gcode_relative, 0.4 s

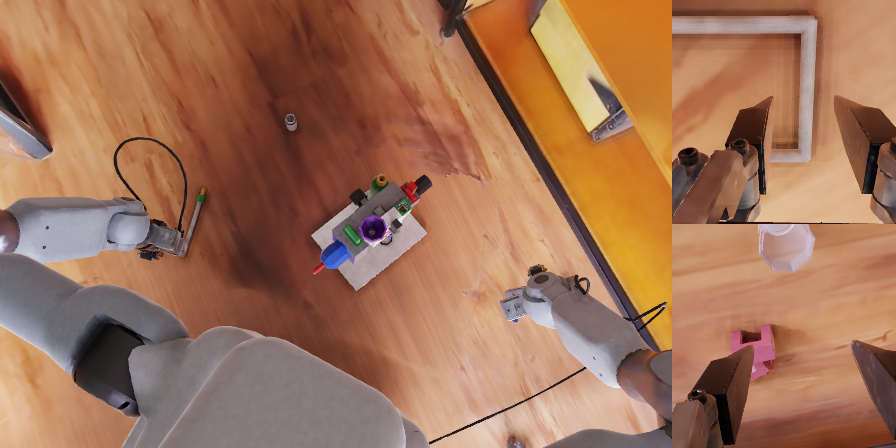R 475 -358 90, 33 -17 -93, 66 74 9, 55. L 141 483 66, 1 4 -100, -97 -23 -2, 33. Camera 122 3 1427, 19 10 -98, 46 -89 0

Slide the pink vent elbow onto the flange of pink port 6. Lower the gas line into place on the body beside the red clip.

T1 G91 G1 X3.6 Y-20.8 Z-6.7 A-4.4 B-1.6 C2.5 S55.7
T2 G91 G1 X-0.8 Y-0.6 Z-0.2 A0.0 B0.0 C0.0 S32.0
